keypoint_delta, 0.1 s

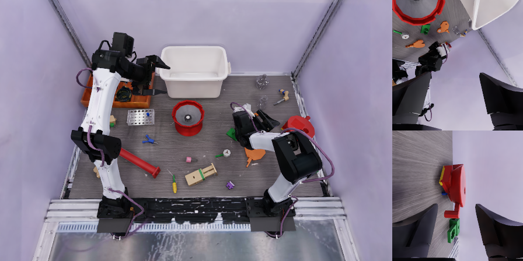R 346 867 516, 73 29 61, 37 -93 1, 68. L -118 630 577, 54 76 37, 9 -49 87, 86. Camera 968, 0 87 49, 100 0 0

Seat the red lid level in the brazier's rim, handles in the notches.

R512518495527481486507484484 L499497499502498501503499502
